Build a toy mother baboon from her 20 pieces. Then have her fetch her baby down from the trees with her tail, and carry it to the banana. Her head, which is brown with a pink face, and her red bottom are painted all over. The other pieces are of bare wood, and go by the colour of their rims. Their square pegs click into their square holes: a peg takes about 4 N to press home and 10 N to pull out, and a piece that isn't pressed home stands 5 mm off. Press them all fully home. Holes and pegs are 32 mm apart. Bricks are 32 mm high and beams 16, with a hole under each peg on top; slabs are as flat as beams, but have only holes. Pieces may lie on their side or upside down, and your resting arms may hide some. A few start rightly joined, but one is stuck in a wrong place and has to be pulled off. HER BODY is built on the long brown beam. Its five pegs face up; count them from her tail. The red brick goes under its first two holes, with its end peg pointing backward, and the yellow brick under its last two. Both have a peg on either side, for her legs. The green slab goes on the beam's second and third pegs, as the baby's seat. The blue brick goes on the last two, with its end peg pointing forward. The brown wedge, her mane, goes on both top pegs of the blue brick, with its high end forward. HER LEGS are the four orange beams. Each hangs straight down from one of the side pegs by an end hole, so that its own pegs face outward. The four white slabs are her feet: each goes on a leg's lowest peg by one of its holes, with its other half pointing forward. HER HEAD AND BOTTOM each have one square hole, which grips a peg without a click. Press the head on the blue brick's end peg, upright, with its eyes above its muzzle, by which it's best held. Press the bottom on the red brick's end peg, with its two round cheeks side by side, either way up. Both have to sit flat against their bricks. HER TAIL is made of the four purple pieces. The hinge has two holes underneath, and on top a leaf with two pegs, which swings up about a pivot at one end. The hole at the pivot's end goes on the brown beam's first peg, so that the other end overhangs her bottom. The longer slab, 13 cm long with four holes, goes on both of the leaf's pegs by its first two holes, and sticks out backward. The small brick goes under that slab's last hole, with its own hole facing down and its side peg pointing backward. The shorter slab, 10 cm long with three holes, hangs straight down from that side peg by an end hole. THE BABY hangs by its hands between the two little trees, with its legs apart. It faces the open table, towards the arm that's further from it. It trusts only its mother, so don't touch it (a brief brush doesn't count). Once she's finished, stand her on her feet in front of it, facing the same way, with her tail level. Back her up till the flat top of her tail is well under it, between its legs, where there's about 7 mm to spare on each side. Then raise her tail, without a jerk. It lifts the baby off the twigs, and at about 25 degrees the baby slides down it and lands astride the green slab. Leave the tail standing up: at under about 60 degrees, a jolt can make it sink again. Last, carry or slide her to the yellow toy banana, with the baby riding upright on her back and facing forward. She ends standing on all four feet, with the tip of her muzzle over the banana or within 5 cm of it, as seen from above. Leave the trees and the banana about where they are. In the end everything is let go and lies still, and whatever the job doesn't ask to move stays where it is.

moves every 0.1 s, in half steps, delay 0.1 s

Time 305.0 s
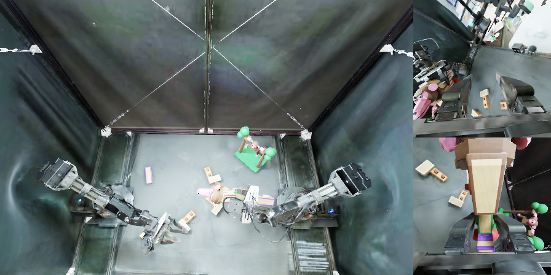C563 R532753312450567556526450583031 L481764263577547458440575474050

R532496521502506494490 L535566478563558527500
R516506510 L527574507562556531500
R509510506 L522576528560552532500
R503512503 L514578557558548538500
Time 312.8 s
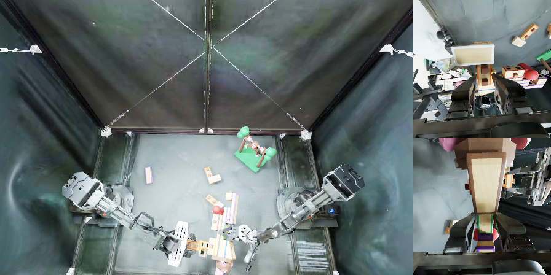C563 R514771272411546496454411504031 L495764261546589502516489598030

R506522508503500495490 L554524508
R507514506 L533512500
R509514506 L523504500
R509514506 L516494500
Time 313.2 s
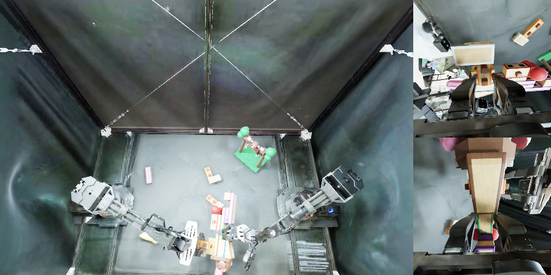C563 R513772272412547496453412503031 L501769262546589503515489598030

R509514504 L514490502
R507510504 L512488501
R503506503 L512488501
R501504502 L512488501
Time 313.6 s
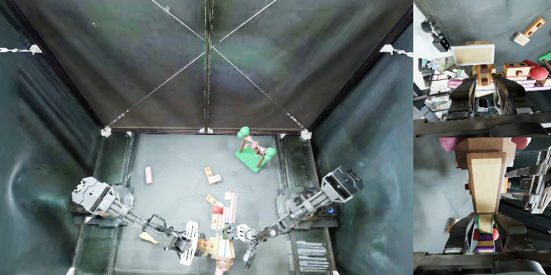C563 R514773273412548497452412503031 L501769262546589503515489598030

L512488501
L508490500
L504494501
hold
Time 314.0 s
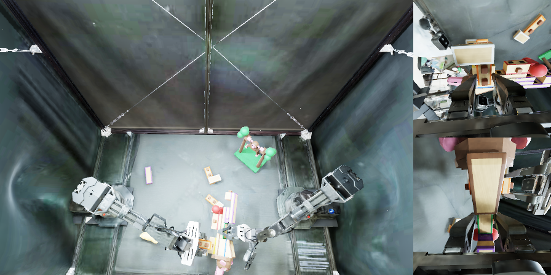C563 R515774273412548497452412502031 L502768262547588503515489598030

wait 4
L501504498
L502506501500498500490
L504510501
L504510501
L502510501
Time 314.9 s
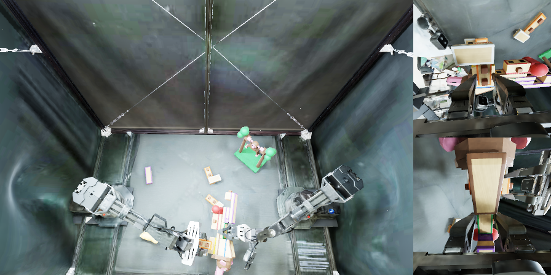C563 R515774273412548497452412502031 L503769262548588503515488598030

L502506501
L501508502
L501508502
L501510502
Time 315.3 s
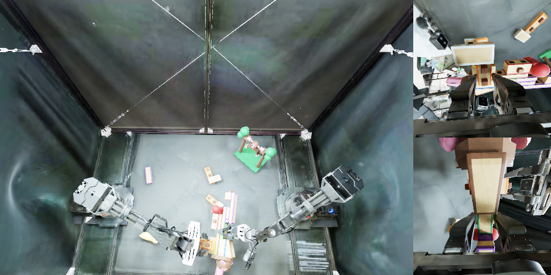C563 R515774273412548497452412502031 L504769262548588503515489598030

L499510502
L501510502
L501510502
L500510500
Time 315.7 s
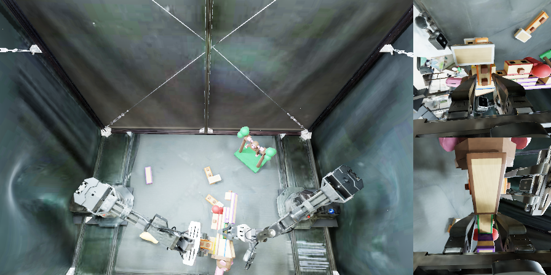C563 R515774273412548497452412502031 L504770262548588503515488598030

L499510502
L501510502
L501510502
L499508502
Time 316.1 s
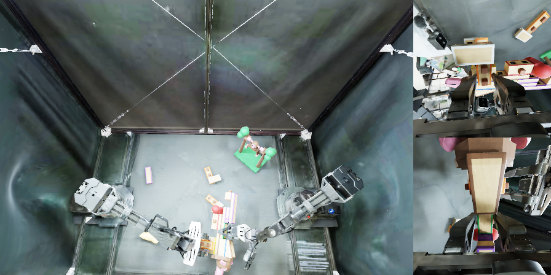C563 R515774273412548497452412503031 L504771262548588503515489598030

L499508502
L499508502
L498508501
L498508501
L498506501
L498506501
L498506501
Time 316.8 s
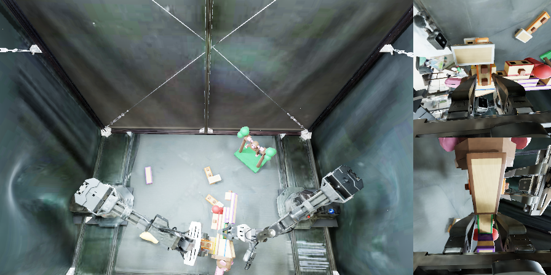C563 R515774273413548497452413502031 L504771262548588503514489598030

L498506501
L498504501
L498504501
L498504501
L498504501
L498504501
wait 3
R501496498
R501496498 L502496501
R501498496 L501496498
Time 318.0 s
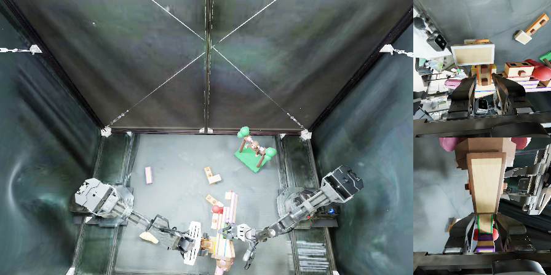C563 R515774273412548497452412502031 L504772263547588503514489598030

L501496498
R501498496 L499496498
R499496498 L498498499
R499496496 L498498499502500501490
R499496496 L498498499
R499496496 L496500499
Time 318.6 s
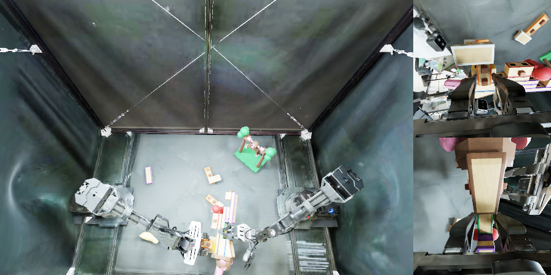C563 R515774273413548497451413503031 L504772263547588504514488598030

R499496496 L497498497
R499496496 L497498497
R499496496
R499496496
R501498496
hold
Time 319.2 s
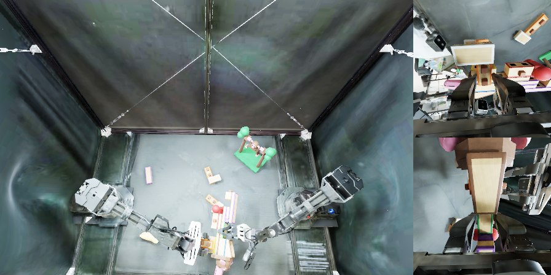C563 R514774273412548497452412503031 L504772263547588504514488598030

hold
hold
R501500496
R501500496
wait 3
R498498506498502501490 L502498501
R496498514498506501490 L506496500499500498490
R494496521499508502490 L511494499
R495498519500506500490 L511494499
R493494521499508502490 L510498501
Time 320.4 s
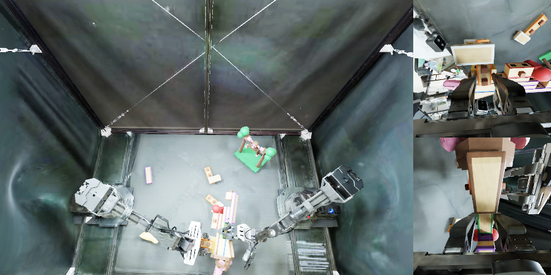C563 R514773273412548498452412503031 L504772263547588504514488598030

R492490525497510503490 L510500501
R490490524497510503490 L512504503
R490490524497508503490 L514508504
R490488524497508503490 L513510505
R489488526499510504490 L513512505
R489490526499510504490 L513514505
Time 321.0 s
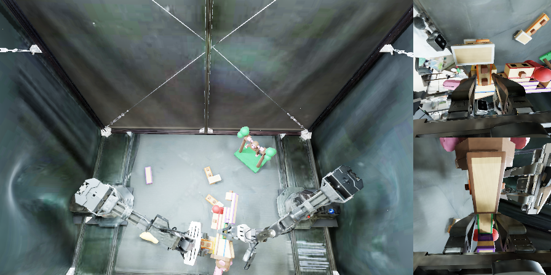C563 R514773273412547497453412504031 L504772262548588503514489598030

R489488526499510504490 L513512507
R489490526498510501490 L513514507
R489490526498510501490 L513514507
R492496523500506500490 L510508503
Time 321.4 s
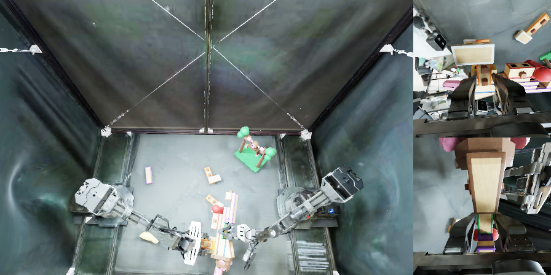C563 R514773273412547498453412505031 L504772263548588503514489598030

R498502516502504499490 L509504498
R501506511502502499490 L507498496499500498490
R500506508 L508498494
R499506510 L508498494
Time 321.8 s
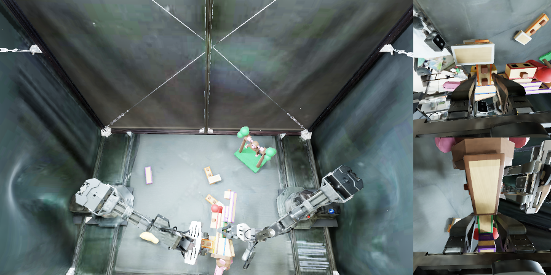C563 R514773274412547498453412505031 L505773263547588504513489598030

R499504510 L508498494
R500506508 L508498494
R500504508 L508498494
R500504508 L508498494
R500506508 L508496494
R500504508 L508498494
R500504508 L508496494
R500504508 L508498494
R503508505502498499490 L508496494
R504512499 L506494493
R507514496503496497490 L505494495
R507516496503496495490 L505492495
R508518494503494495490 L504490493
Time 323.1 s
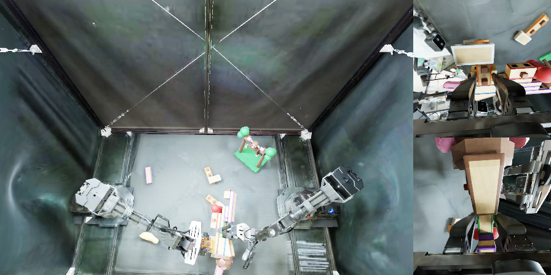C563 R514773274412547498453412505031 L505773263547588504513489598030

R510522492504494493490 L504488491
R511520490503494495490 L505488489
R513520491503494495490 L506488491
R511520490503494495490 L506488491
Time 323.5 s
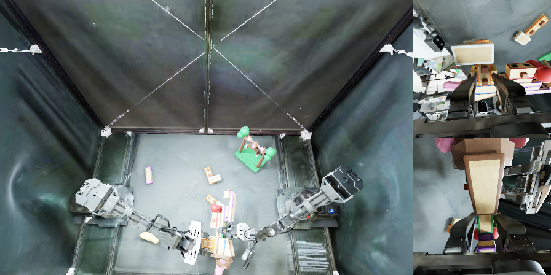C563 R514773274412547498453412504031 L504773263547588504513489598030

R511522490503494495490 L507488489
R511520490503494495490 L506488491
R513520491504496493490 L506490491
R512520493504496493490 L508488494
R510520494503496495490 L505488495
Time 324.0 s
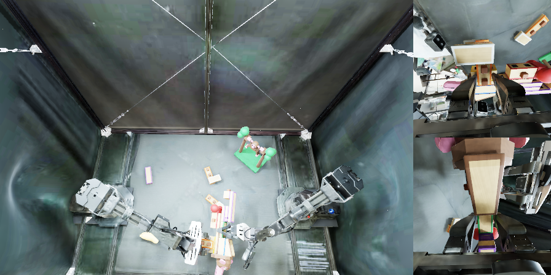C563 R514773274412548498452412503031 L505773263547588504513489599030

R507516496 L503488495
R507516496 L503488497
R507514496 L503488497
R507514498 L503490497
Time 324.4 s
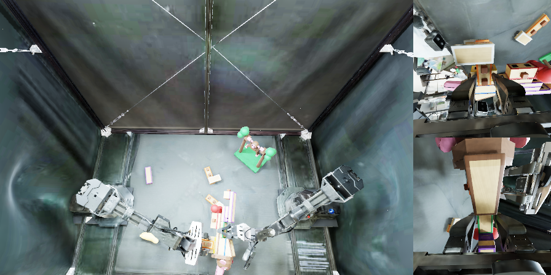C563 R514773273412547497453412502031 L505773263547588504513489599030

R507516498 L501492498
R505516497 L501492498
R505516497 L501492498
R505516497 L501494498501502496522
R504516499 L500494500501502498522
R504514501 L500494500501500498518
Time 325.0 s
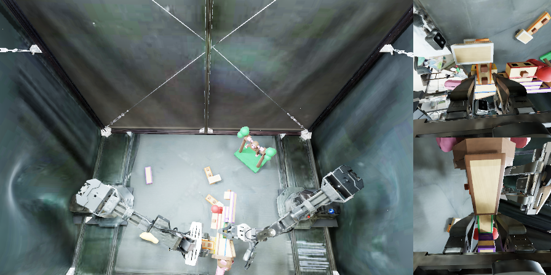C563 R516777273414550497450414501031 L506770261550586502515489598049

R497494497 L494512509
R495490497 L495516511
R494488498 L496516509
R496490499 L496514509
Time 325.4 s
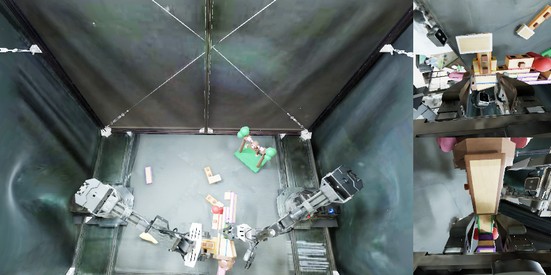C563 R516777273414550497449414501031 L506770261550586503515489598051

R496490499 L496514507
R496492499 L496512507
R496492499 L495504503
R496494499 L495498503
